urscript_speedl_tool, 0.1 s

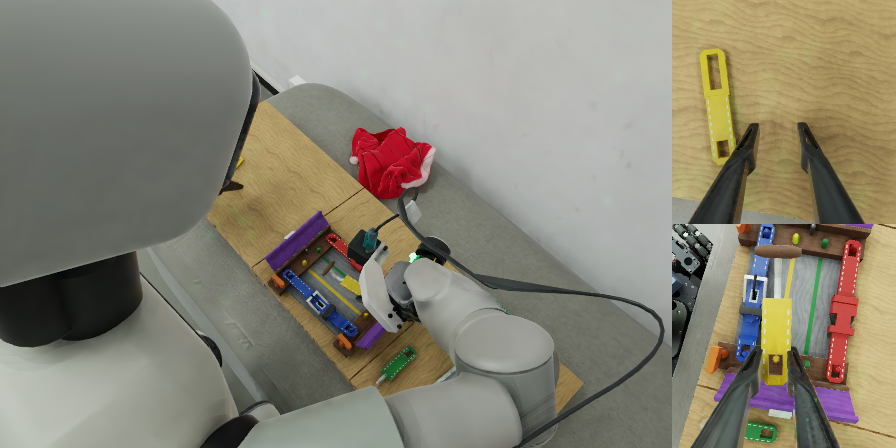R 40 626 295, -51 78 36, 58 0 81, 17. L -180 672 527, 42 77 47, 80 -8 -59, 27. Camera 755, 0 84 55, 100 0 0

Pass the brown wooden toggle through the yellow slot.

speedl(in_tool([0.000, 0.000, 0.000, 0.00, 0.00, 0.00]), a=5) # right
rq_move(255) # right
speedl(in_tool([-0.021, -0.084, -0.008, 0.33, 0.00, -0.18]), a=5) # left
rq_move(94) # left
